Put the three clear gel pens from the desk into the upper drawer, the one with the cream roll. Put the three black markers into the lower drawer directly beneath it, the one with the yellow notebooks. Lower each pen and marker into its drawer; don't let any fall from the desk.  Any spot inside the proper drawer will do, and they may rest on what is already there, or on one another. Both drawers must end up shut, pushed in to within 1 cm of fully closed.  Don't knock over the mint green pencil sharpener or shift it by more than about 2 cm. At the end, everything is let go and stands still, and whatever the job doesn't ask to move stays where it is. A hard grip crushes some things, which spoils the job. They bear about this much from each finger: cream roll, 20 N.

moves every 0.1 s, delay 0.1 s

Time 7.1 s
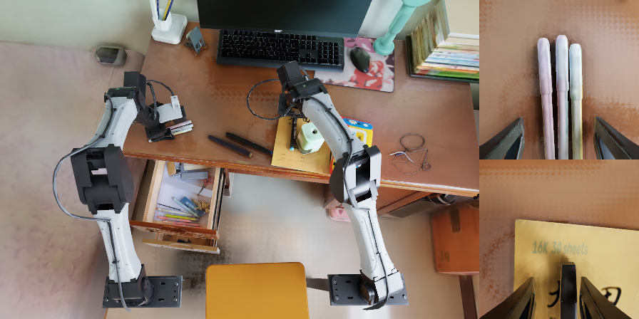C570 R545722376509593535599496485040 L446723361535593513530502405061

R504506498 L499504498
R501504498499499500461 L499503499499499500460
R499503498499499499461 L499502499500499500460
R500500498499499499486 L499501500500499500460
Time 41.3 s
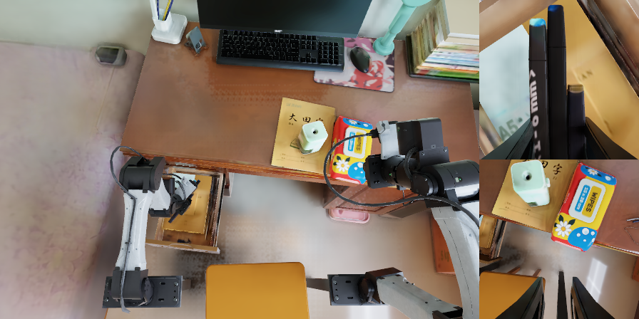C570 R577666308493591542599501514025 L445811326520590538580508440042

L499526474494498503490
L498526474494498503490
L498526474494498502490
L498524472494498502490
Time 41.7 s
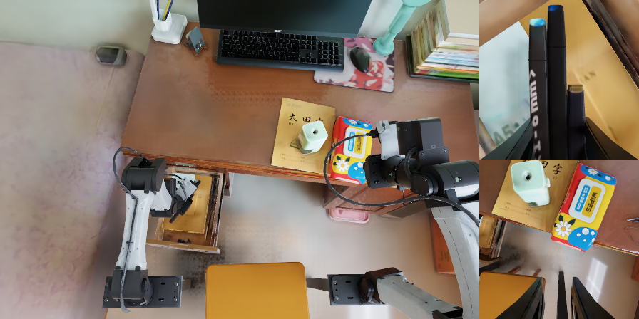C570 R577666308493591542599501514025 L445814327520590538580508440042

L498521472494498502490
L498518472494498502490
L498517474494498502490
L498517474494498502490
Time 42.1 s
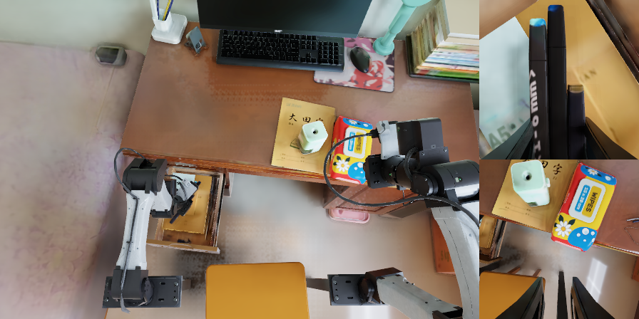C570 R577666308493591542599501514025 L445815326520591538580508440042

L498517474494498502490
L498514476495498502490
L499508485497499502490
L500503492
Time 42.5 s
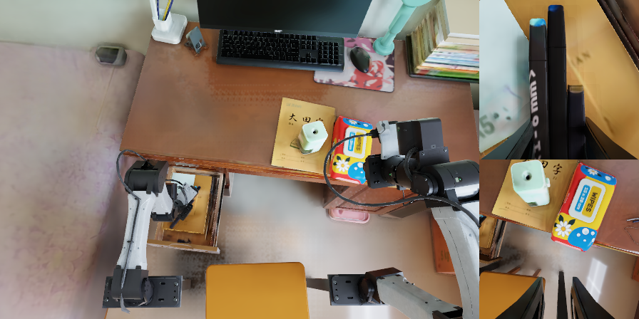C570 R577666308493591542599501514025 L444819321518592534580506441042

L500501496
L499501496
L499500497
L500500498
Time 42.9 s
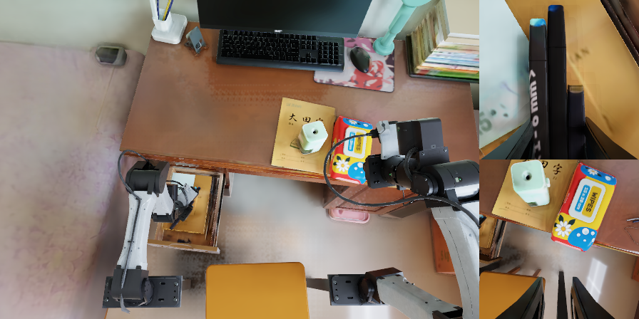C570 R577666308493591542599501514025 L444819320517592534580507441042

hold
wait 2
L500500500500500500522
L500500500500500500522
L500500500500500500519
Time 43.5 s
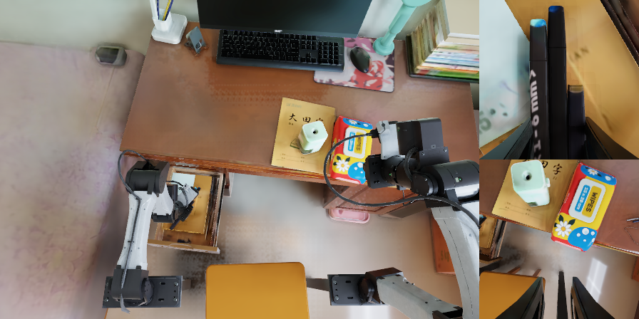C570 R577666308493591542599501514025 L444819320517592534580507441062

hold
hold
hold
L500482499
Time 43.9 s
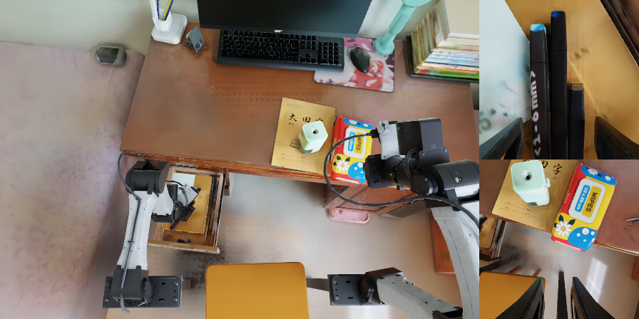C570 R577666308493591542599501514025 L444819320517592534580507441062

L500463498
L501452493499504501460
L502447499502508503460
L503456492502511504460
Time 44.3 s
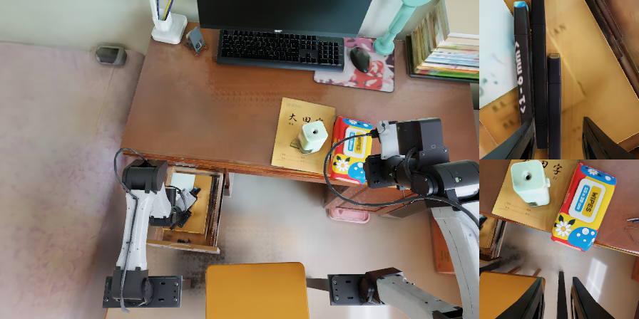C570 R577666308493591542599501514025 L444808313517594529580504440023

L504466479499514505477
L504473472498515506493
L503479485500512505500
L503479488501513505500
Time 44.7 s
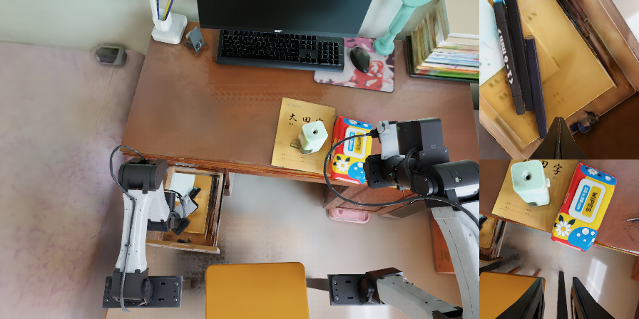C570 R577666308493591542599501514025 L445801300516597520571503430000

L502479486501515506500
L503477479500517506500
L503480475498519507500
L503483473497521508500
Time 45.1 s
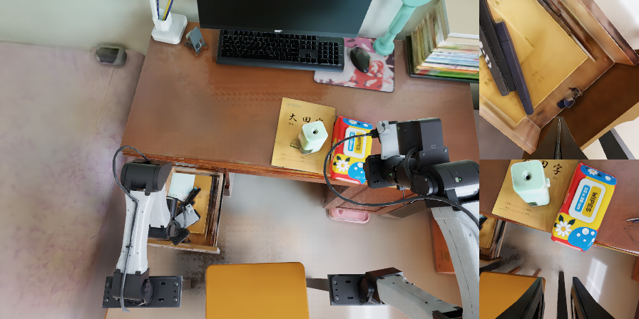C570 R577666308493591542599501514025 L446796289513598512560502420000

L503487484499517506500
L502494482497518507500
L502498478495519508500
L503507472494520508500
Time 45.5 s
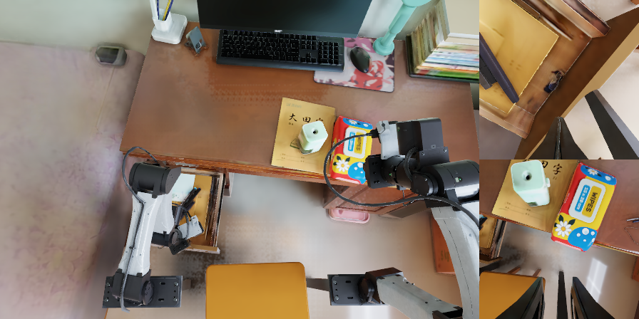C570 R577666308493591542599501514025 L448794280508600506544502410000

L501516467494518507500
L499523463493515507500
L499530476495511505500
L502536490498508503500
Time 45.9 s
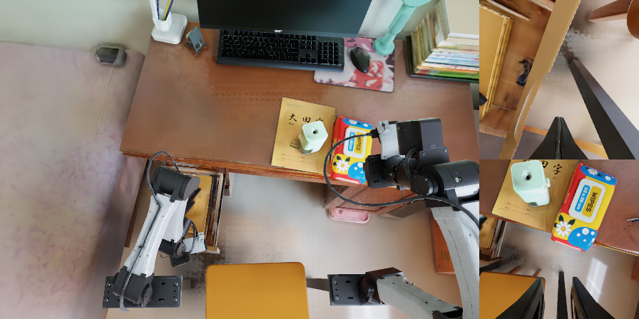C570 R577666308493591542599501514025 L448801267500600495528495404000

L502532499500505502500
L503528507503503501500
L503526516506501500500
L504520526509501499500
